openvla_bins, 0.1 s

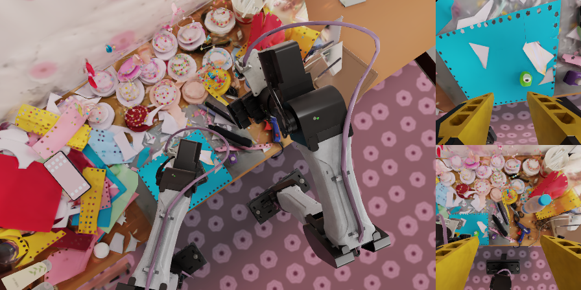R 83 -111 597, -24 -26 93, 82 -56 6, 94. L -90 97 814, -3 6 100, 91 -41 5, 52. Camera 899, 0 -10 -99

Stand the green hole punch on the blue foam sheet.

128 128 128 128 128 128 255 131 127 131 127 129 128 123
